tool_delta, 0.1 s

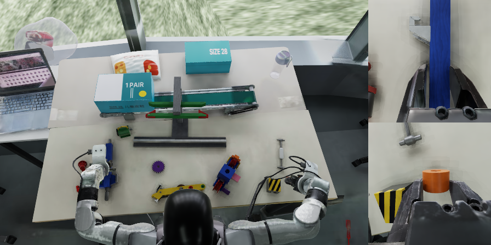R 399 1036 244, -15 94 32, 91 26 -34, 31. L -333 1044 335, -4 87 49, 100 0 9, 24. Camera 1063, -1 90 45, 100 2 0

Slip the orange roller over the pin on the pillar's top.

R503496485500500500469 L514491480503502499476
